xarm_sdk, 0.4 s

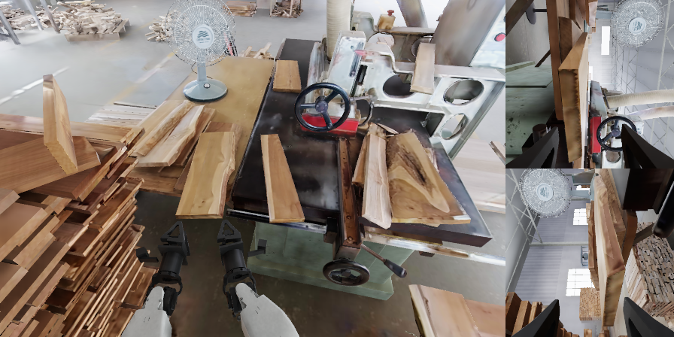R 590 135 55, 97 25 0, 0 1 -100, 52. L 593 278 47, 100 -4 0, 0 0 100, 51. Base. Head 0 44. Camera 158 58 724, 72 -1 -69, -1 -100 0
right.set_servo_cartesian([590.2, 134.6, 55.4, -89.9, 0.7, -75.5])
right.set_gripper_position(492)
left.set_servo_cartesian([592.7, 278.4, 46.7, 90.3, 0.0, 87.9])
left.set_gripper_position(484)
base.move(0.0, 0.0, 0.0)
head.move(-0.1, 43.7)

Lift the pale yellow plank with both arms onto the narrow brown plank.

right.set_servo_cartesian([605.9, 148.8, 38.7, -89.8, -0.3, -75.1])
right.set_gripper_position(491)
left.set_servo_cartesian([603.9, 285.0, 33.6, 90.4, -0.1, 88.2])
left.set_gripper_position(497)
base.move(0.2, 0.1, 0.0)
